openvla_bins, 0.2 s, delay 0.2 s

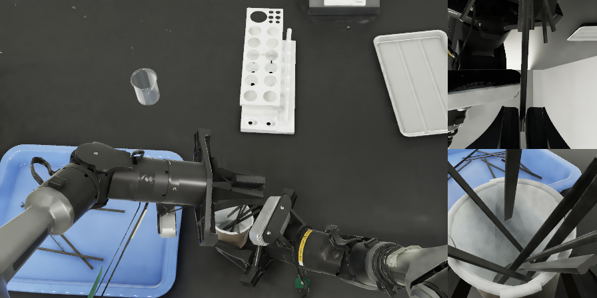R 17 127 865, -80 -14 58, 45 -78 43, 54. L 42 55 743, 93 12 36, -7 -89 46, 3. Camera 862, -4 -48 -87

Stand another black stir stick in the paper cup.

128 128 128 128 128 128 141 125 132 136 129 128 128 2
